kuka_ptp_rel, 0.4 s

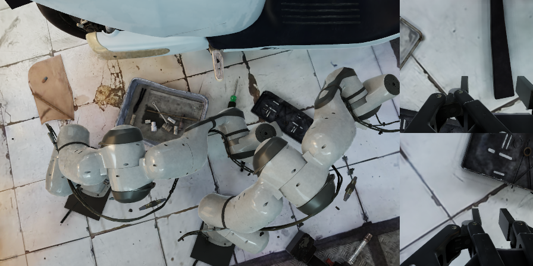R joints -14 25 -14 -106 16 122 -42, 558 -547 136, -4 18 -98, -7 98 18, 30. L joints -82 40 22 -95 -17 134 -54, 321 -311 69, 4 -3 -100, 0 100 -3, 64. Camera 118 -171 1338, 13 8 -99, 35 -94 -3

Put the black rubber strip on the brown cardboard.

R: GRIP(30.8)
L: PTP_REL {A1 -1.33, A2 -1.00, A3 0.61, A4 -1.49, A5 -0.47, A6 -0.78, A7 -4.13}
